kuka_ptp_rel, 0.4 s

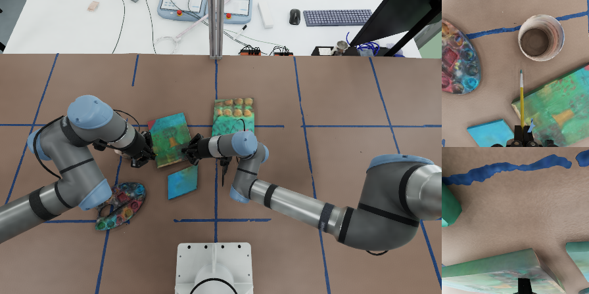R joints 26 -35 45 -6 107 187, 465 123 34, 14 74 -66, -98 18 0, 0. L joints -38 -111 -105 -103 -121 -145, 417 229 119, -3 -17 -99, 98 -19 1, 5. Camera 194 -4 829, 34 -2 -94, -1 -100 2

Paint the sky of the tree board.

R: GRIP(0.2)
L: PTP_REL {A1 -5.67, A2 -6.56, A3 9.53, A4 -3.91, A5 -0.87, A6 -18.02}
L: GRIP(0.0)
